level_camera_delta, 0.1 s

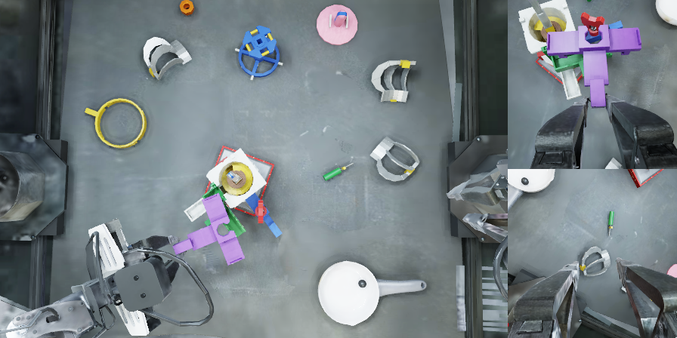R 283 478 -22, -44 90 -6, -58 -23 78, 37. L -116 540 -89, 60 75 28, 37 5 -93, 14. Camera 721, 0 100 6, 100 0 0

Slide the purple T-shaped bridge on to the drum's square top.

R500497499499500501501 L482505515501480495486
